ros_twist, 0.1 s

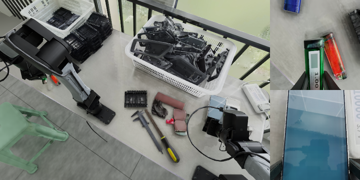R 228 -207 36, 58 12 -81, 23 -97 2, 76. L -20 626 64, 12 15 -98, 83 -56 1, 19. Camera -114 2 695, 39 26 -88, 54 -84 -1

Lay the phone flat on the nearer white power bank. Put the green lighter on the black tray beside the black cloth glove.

right_twist: {linear: {x: 0.016, y: -0.082, z: 0.036}, angular: {x: 0.01, y: 0.08, z: 0.00}}
right_gripper: {position: 0.036}
left_twist: {linear: {x: 0.070, y: -0.074, z: 0.012}, angular: {x: -0.02, y: 0.03, z: -0.05}}
left_gripper: {position: 0.000}
